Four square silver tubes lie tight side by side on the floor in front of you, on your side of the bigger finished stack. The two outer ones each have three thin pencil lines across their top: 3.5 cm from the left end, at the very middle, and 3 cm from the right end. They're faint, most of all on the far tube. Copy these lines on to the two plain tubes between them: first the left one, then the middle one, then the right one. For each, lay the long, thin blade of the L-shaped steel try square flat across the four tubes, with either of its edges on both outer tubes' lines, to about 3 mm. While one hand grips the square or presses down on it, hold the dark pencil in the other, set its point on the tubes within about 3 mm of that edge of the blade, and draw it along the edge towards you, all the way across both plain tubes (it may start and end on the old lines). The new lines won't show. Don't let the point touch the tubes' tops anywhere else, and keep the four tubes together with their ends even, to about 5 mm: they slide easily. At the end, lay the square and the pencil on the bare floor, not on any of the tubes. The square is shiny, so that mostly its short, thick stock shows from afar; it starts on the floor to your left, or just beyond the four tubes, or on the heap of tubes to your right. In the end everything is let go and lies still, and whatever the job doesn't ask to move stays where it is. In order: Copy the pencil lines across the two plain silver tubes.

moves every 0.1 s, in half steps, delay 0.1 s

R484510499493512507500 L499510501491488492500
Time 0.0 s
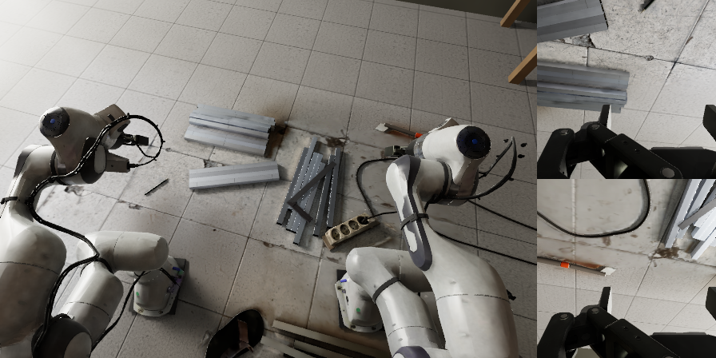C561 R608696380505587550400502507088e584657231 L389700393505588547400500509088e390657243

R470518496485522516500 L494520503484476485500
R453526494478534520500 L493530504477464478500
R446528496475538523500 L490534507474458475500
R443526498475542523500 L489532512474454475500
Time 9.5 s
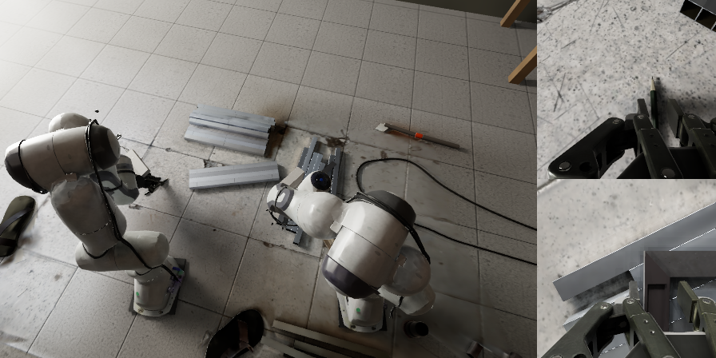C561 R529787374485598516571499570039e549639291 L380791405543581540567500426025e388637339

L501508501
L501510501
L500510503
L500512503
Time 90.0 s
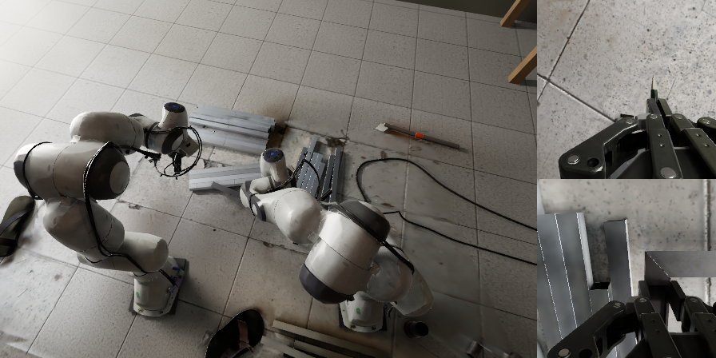C561 R507782374505600496409507540024e538646288 L402772405477596481476513596005e400632326

R465484499493468516490 L411514506505494535494
R463486498493464516490 L398524505505494538494
R467486499493470516490 L417522509504494531494
R468486502493470516490 L423538514505494530494
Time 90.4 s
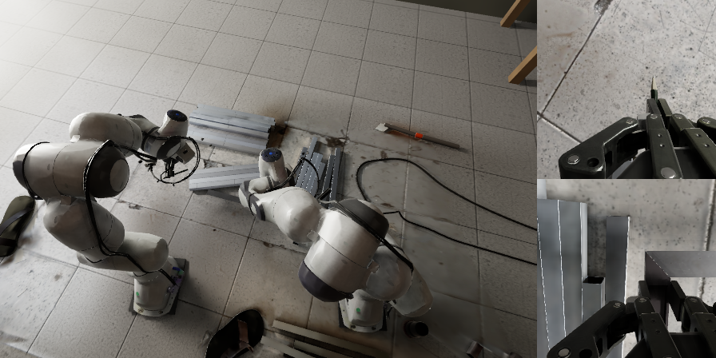C561 R506783374506600496404506528024e538646289 L391774401464592482474509596005e399632328

R466486504492468514490 L425550520506494528494
R465488505492464514490 L424562522508494530494
R466486504492470514490 L437554523505494524494
R465494508492464514490 L451556525505496518494
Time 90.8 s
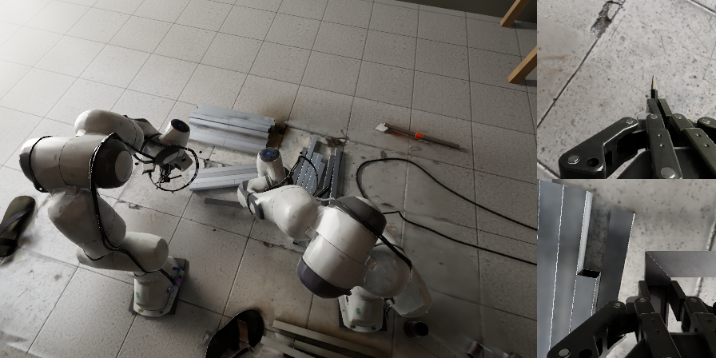C561 R505784375506600495401507514024e537647291 L383781399454587482472505596005e399634334

R462500511492458514490 L464550532506496514494
R465498511493464513490 L468534539507498513494
R466504518495472511490 L473522543507498510494
R469506520497478511490 L473512546507498510494
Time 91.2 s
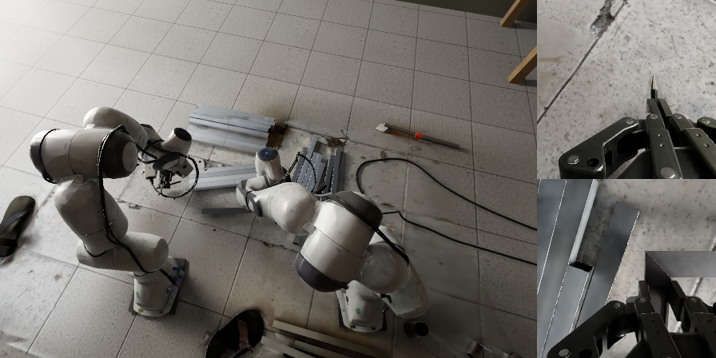C561 R503786375506600493400506498024e536648294 L381789397452586481471505596005e399637341

R471510522497482511490 L473506546507498510494
R472510523499484510490 L474502544507498510494
R469506523500488511490 L474502544507498510494
R467504521499490513490 L475506543507498510494
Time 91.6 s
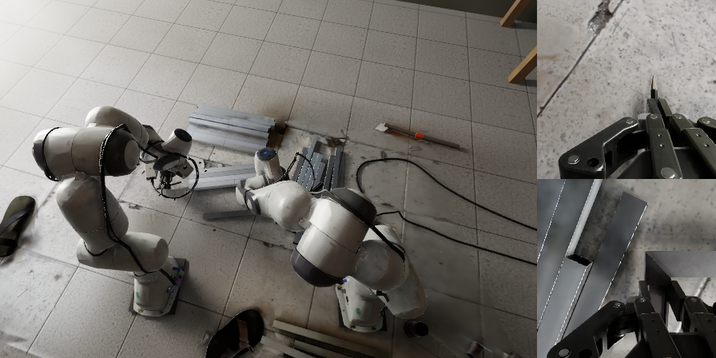C561 R503789376507599492401507491024e534649297 L380791397452586481471505596005e399638342

R465502519500494514490 L474512544507498510494
R466500515500496514490e493506510 L474512542507498510494
R466502515500496514490e492508509 L473508543507498510494
R466504515500496514490 L473504543507498510494
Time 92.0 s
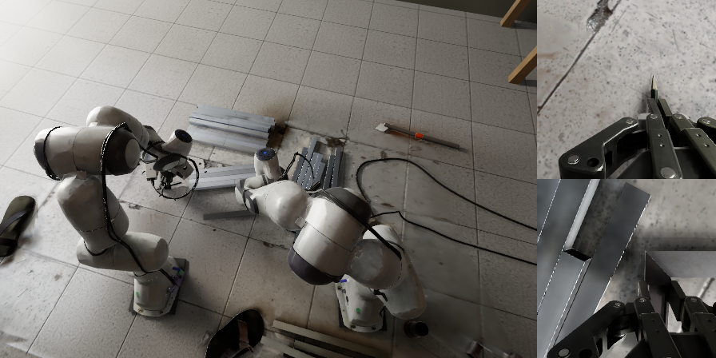C561 R503791377508599492401507489024e533651298 L380792397452586481471505596005e399638343

R466502515500496514490 L474500544507498510494
R468498513500496514490 L474498544507498510494
R468494513500496514490 L475498543507498510494
R468492513500498514490 L478500537506498508494
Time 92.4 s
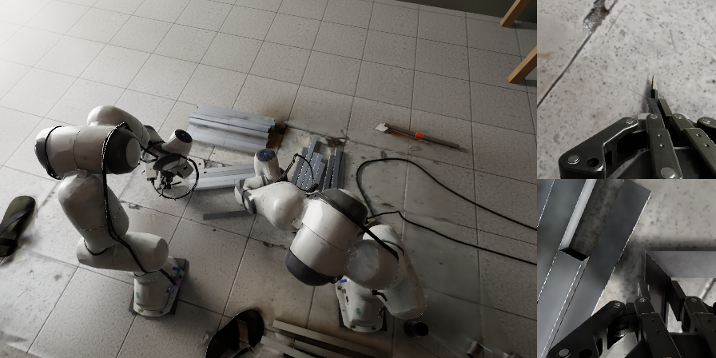C561 R503793377507599492401507489024e531652298 L380792399451585482471504596005e399639344

R469492512500498514490 L485502524503498508494
R469492512500498514490 L490500510
R472492512500498511490 L496498502
R479490510500498508490
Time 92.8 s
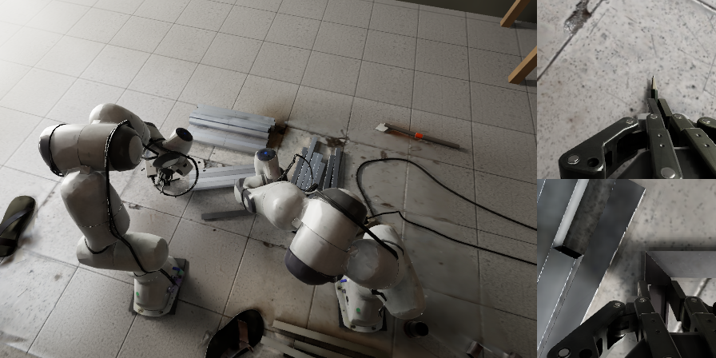C561 R501793378505600491401504489024e531653298 L377793403449584483470501595005e399640347

R486492506 L504496496
R493494502 L504496496
R497496497 L504496496
R498496496 L504496496
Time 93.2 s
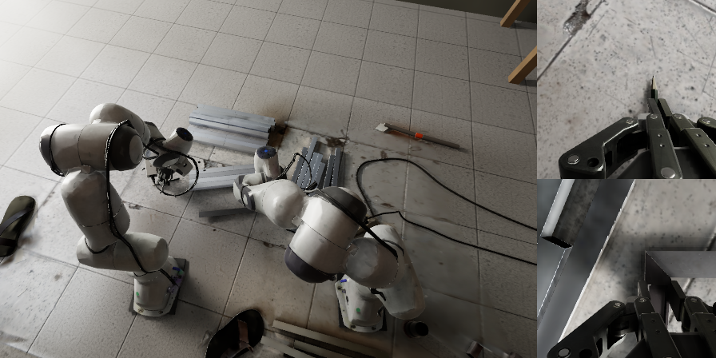C561 R499792379502600492401501488024e531653299 L377793403448584483470501595005e399641347

R500496497 L503496497
R501496496 L503496497
R501496496 L501496496
R501496496 L500496497
R501496496 L500496497
R501496496 L500496497
R501496496 L500496497
R501496496 L500496497
R501496496 L500496497
R501498496 L500496497
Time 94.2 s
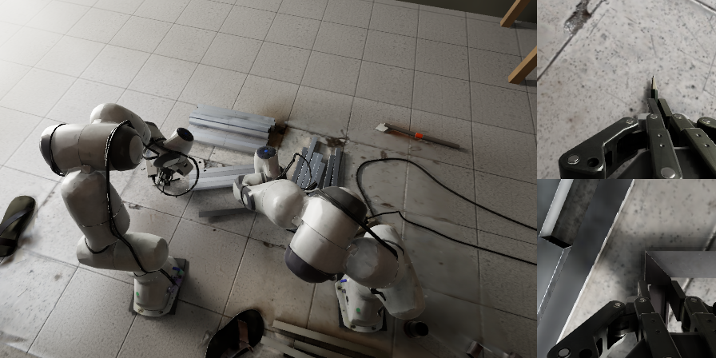C561 R499792379502600492401501488024e531653299 L377793403448584483470501595005e399641347

R503498497 L500496497
R503500497 L500496497
R503500497
hold
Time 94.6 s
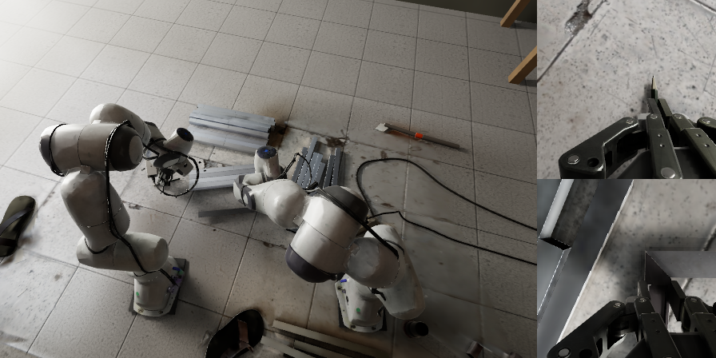C561 R499792379501600491401500488024e532652299 L377793403448584483470501595005e399640347

hold
hold
hold
hold
R500500506 L500502500499500499520
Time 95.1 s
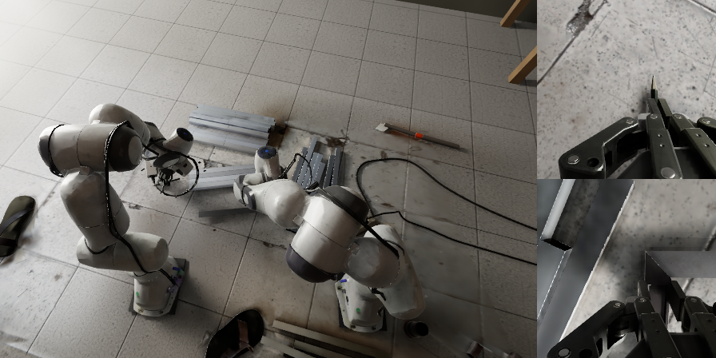C561 R499792379501600491401500488024e532652299 L377792402448584483470501595005e399640346

R499500510 L500502500499500499520
R499500516 L500490500499500499520
R499500518 L500478500499500499510
R498500523 L500456500
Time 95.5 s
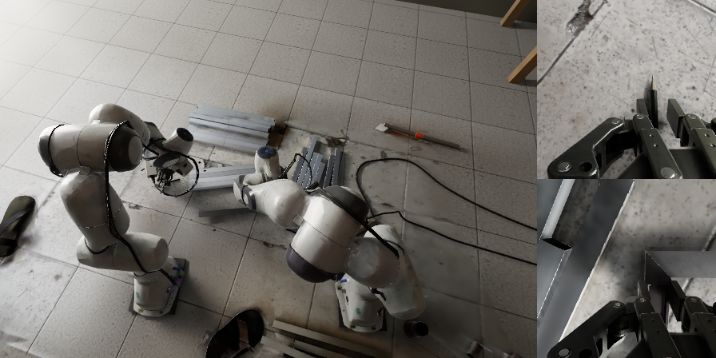C561 R499792379501600492401500488024e532652299 L377792403448584483470500595025e399640346

R498500526 L501436499
R498500526 L506416497
R496502524 L510404493
R496502521 L511416491497500494500
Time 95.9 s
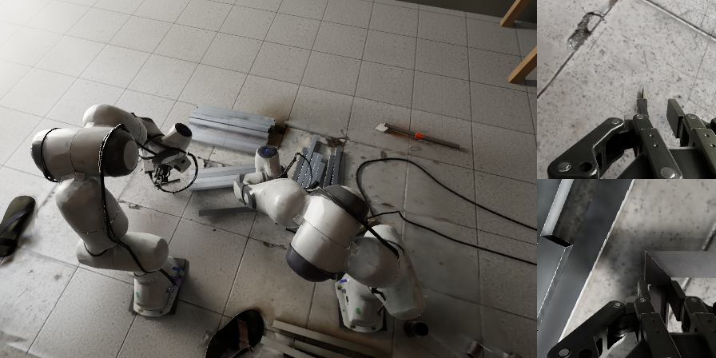C561 R499791380501600492401500489024e532652300 L376784404446583484470499595025e399637340

R496504521 L511420488498500493500
R496504518 L512430487497500494500
R498504520 L512438487496500493500
R498504520 L513448490496500493500
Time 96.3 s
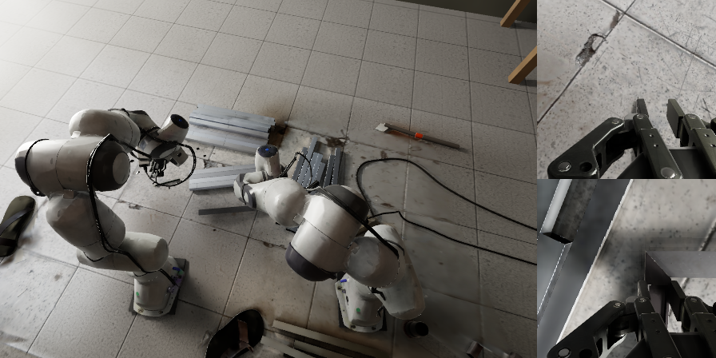C561 R499791380501600492401500489024e532652300 L376771404446583485470498595025e398633330

R498504520 L514460491496500493500
R498506520 L513476493496500493500
R498506520 L515490493496500493500
R498506517 L514498494496500493500
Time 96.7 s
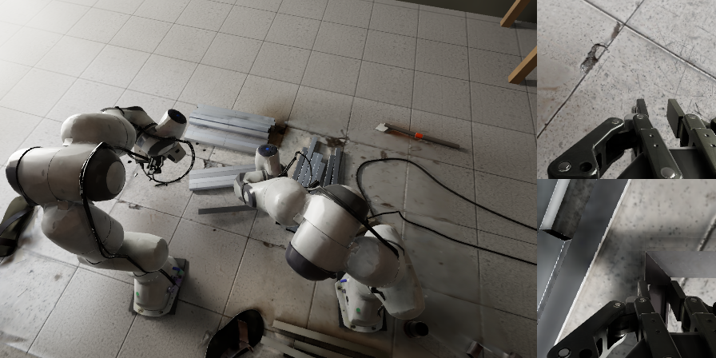C561 R499791381500600492401499489024e532652300 L375765403446583485470498595025e398631324

R499510513 L514502494494500492500
R502510510 L514502494496500493500
R502510507 L514502497496500493500
R502506504 L510500498497500494500
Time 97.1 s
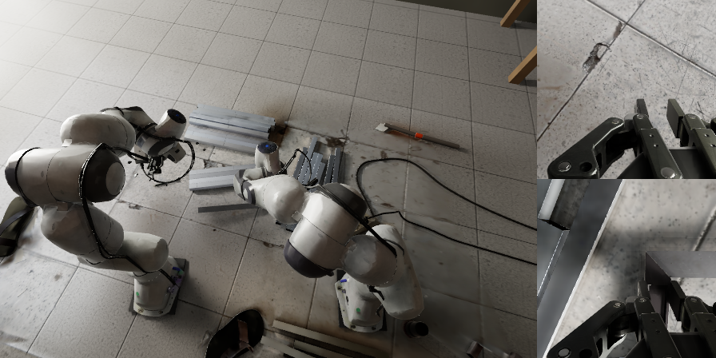C561 R498791383501600491401500488024e531653302 L376765403447583484470499595025e398631323

L507498501
R501500496 L503498503
R501498490
R503498486
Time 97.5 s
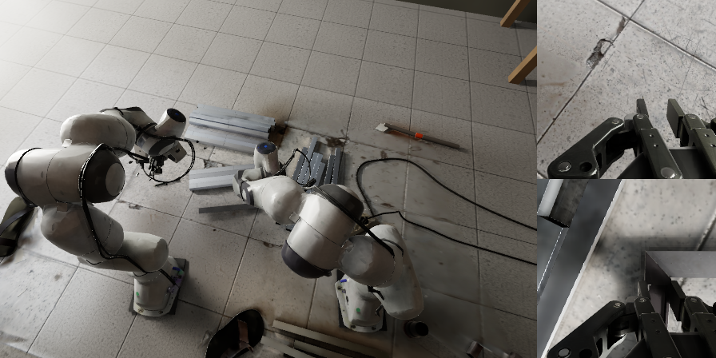C561 R498792384502600492401501488024e530654302 L377765402448584484470501596025e398631323

R504500482
R505500477
R505500474
R508500474
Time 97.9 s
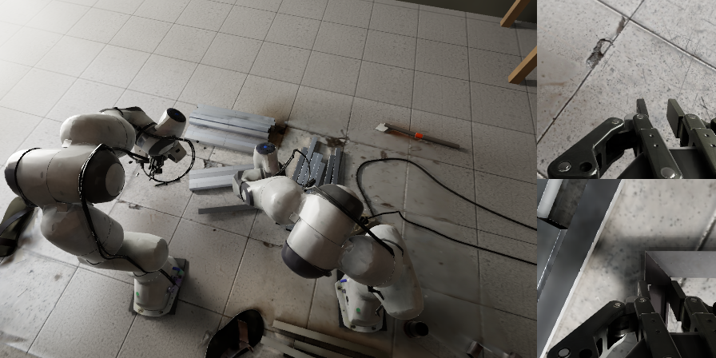C561 R498792383502600491401501487024e530654302 L378765402449584484471501596025e398631323

R507502476
R507500479
R507498481
R507498481
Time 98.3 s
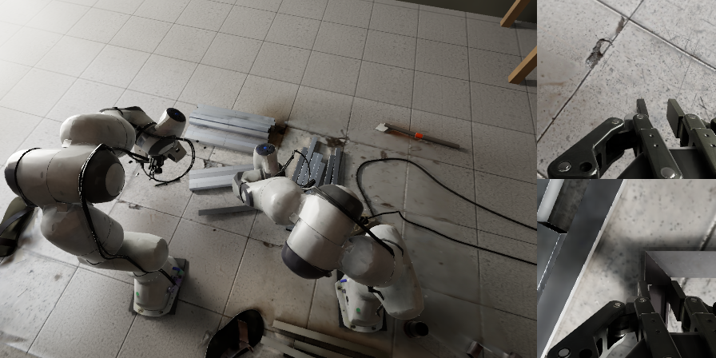C561 R498793382502600491401501487024e530654301 L377765403449584484470500596025e398631323

R507498481
R507498481
R505498483
R505498486
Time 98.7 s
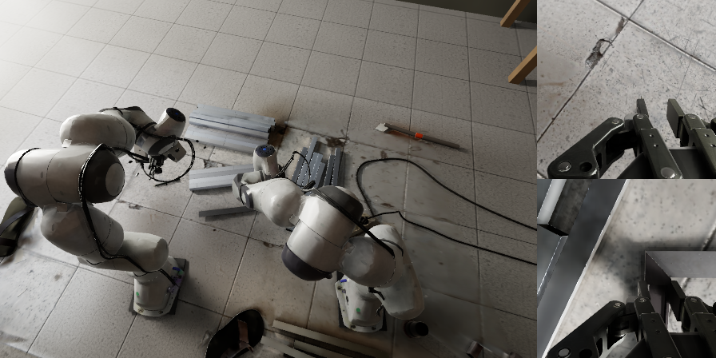C561 R498793381503600492401502486024e530654301 L377765403449584484470500595025e398631323

R503498491
R501498496
hold
hold
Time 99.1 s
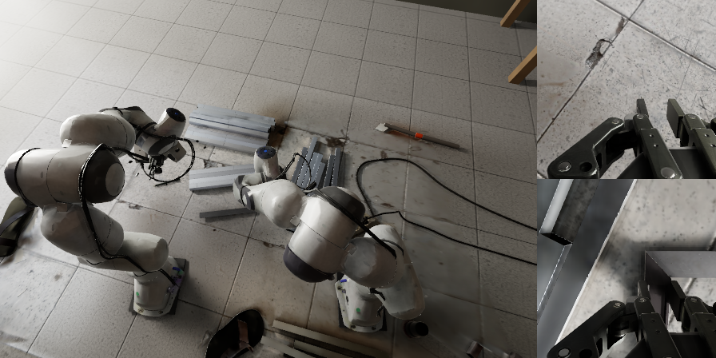C561 R499793380503600492401502487024e530653300 L377765403449584484470500595025e398631323

R497498500
R496498502
R494498503
R494498503
R494498503
R494498503
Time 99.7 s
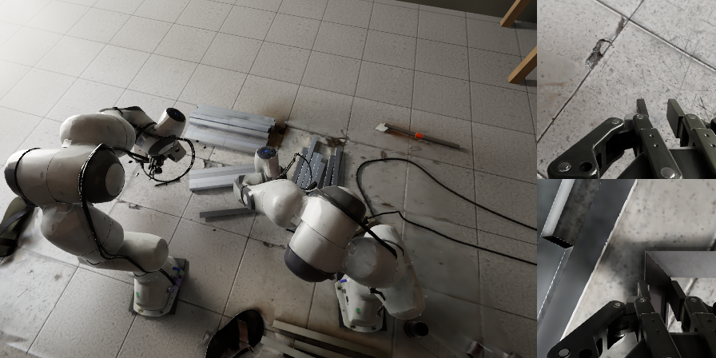C561 R500793379502600492401501488024e531653300 L377765403449584484470500596025e398631323

R496498502
R497498503
R497498503
R497498503
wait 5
R499500501500500500517
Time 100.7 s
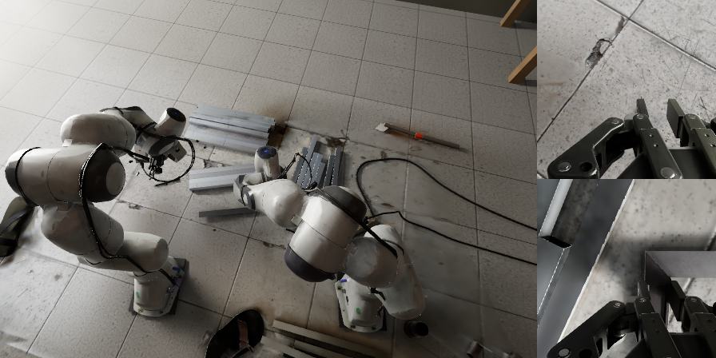C561 R499792379502600492401501488024e531653300 L377765403449584483470501595025e398631323

R499500501500500500517
R499500501500500500517
R499500501500500500513
hold
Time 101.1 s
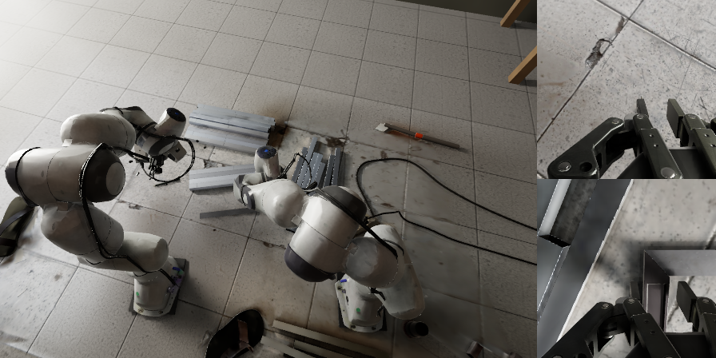C561 R499792380502600492401501488041e531653300 L377765403449584483470501595025e398631323

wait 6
R503490500
R503476500
R501450499
R501424496
R507392496
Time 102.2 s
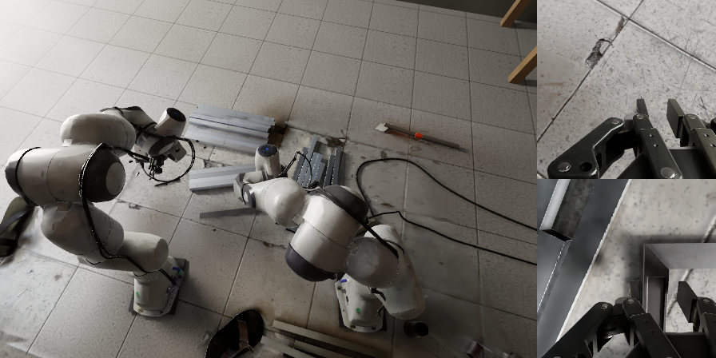C561 R499790381501600493401500489041e533651300 L377765403449584483470501595025e398631323

R511372494
R533378506
R551392519e573448493
R567420531e557462504
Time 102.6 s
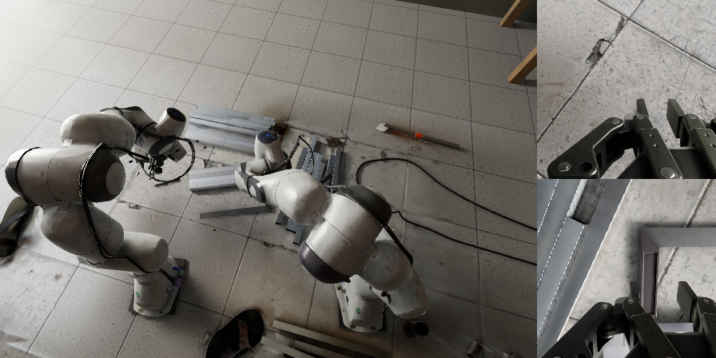C561 R500773385500600494401500488041e540645297 L377765403449584483470501595025e398631323

R576442539
R573456539497496494500
R570460542498494493500
R569460547498492493500
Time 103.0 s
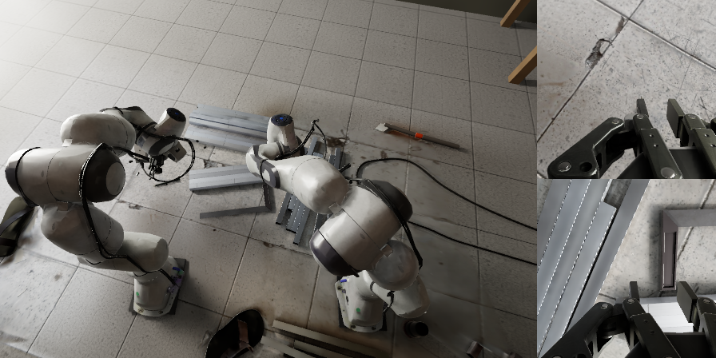C561 R509763392499600493400498491041e547640299 L377765403449584483470501595025e398631323

R569458552498492496500
R569454555498492496500
R571452556497494497500
R565454551496494496500
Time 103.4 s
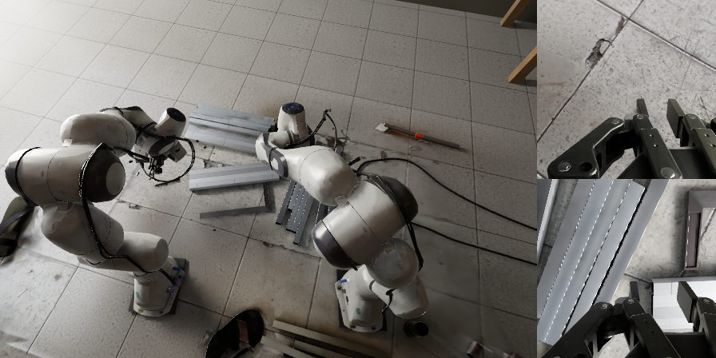C561 R519758401500600494400499491041e549640302 L377765403449584483470501595025e398631323

R549464536496494496500
R542468529496494496500
R536472523497492494500
R534474522497492494500
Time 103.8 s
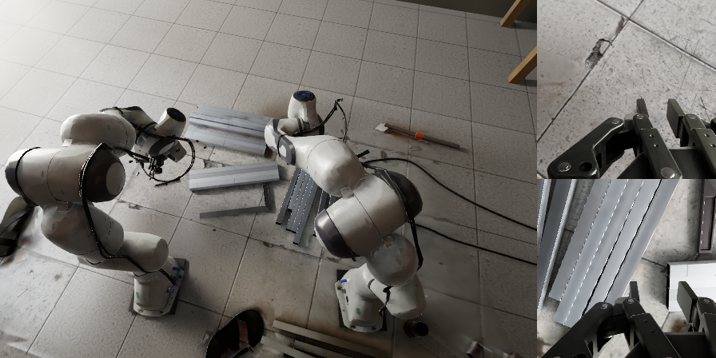C561 R526753407499600493400498491041e550639306 L377765403449584483470501595025e398631323

R533476520497492494500
R530480518497494494500
R529482514497494494500
R526484511498494493500
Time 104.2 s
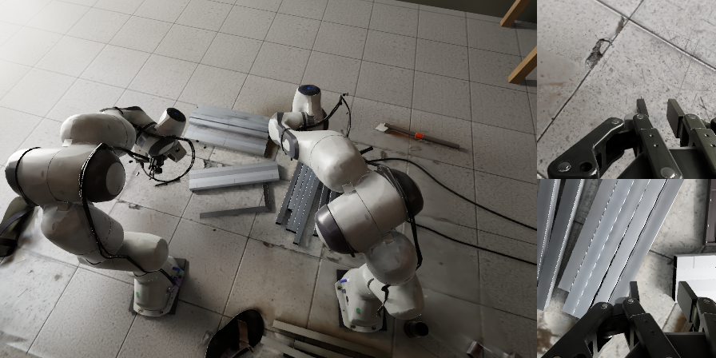C561 R529751411499600493400498491042e551639307 L377765403449584483470501595025e398631323

R523486508498494493500e497502506
R521486509498492493500
R523486508497492494500
R521488507498494493500
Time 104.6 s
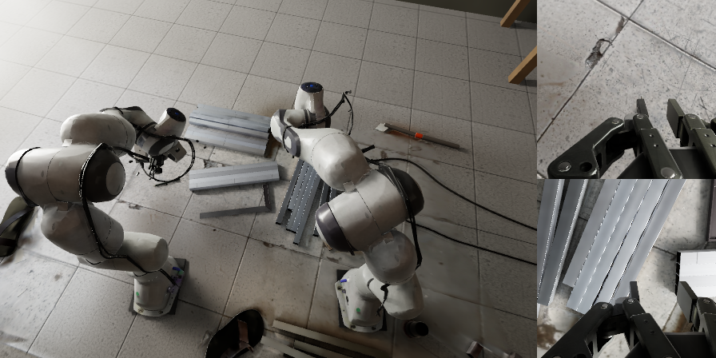C561 R531750413499600493400498490042e551639308 L377765403449584483470501595025e398631323

R518490504497494492500
R516492501497494492500
R514492500497494492500
R514494500498494493500
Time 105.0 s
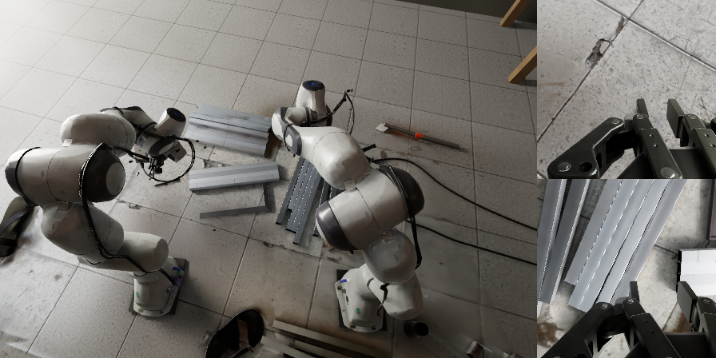C561 R532749413498600493401498490042e552639308 L377765403449584483470501595025e398631323

R514496500498494493500
R513496501498496493500
R510496501500498494500
R507498501
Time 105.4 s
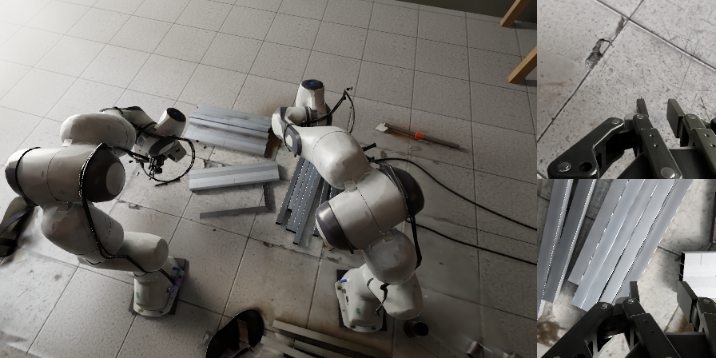C561 R533748413500600492401499488042e552639309 L377765403449584483470501595025e398631323

R504500501
hold
hold
hold
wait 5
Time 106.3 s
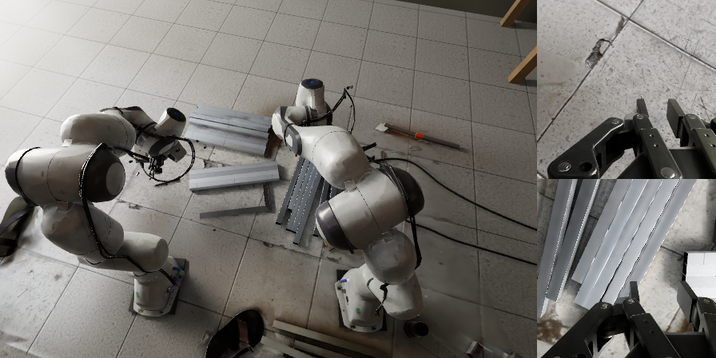C561 R534748413501600492401500488042e551639309 L377765403449584483470501595025e398631323

hold
hold
hold
hold
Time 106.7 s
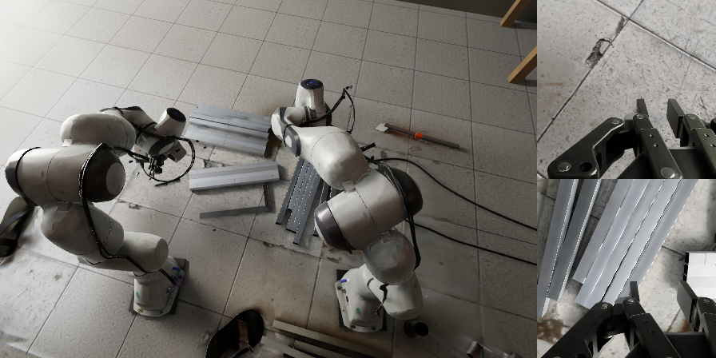C561 R534748413502600492401501488042e551640308 L377765403449584483470501595025e398631323

hold
hold
hold
hold
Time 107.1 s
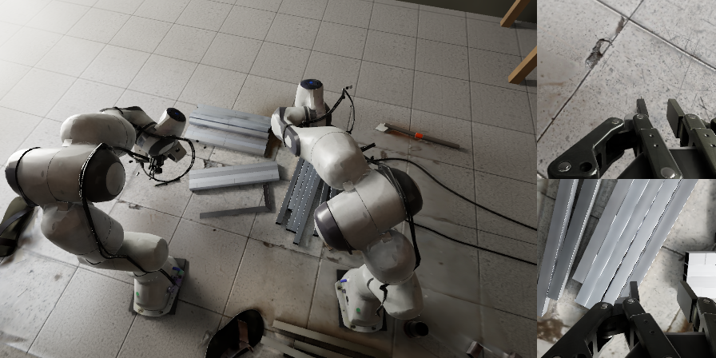C561 R534748413502600493401501488042e551640308 L377765403449584483470501595025e398631323

done
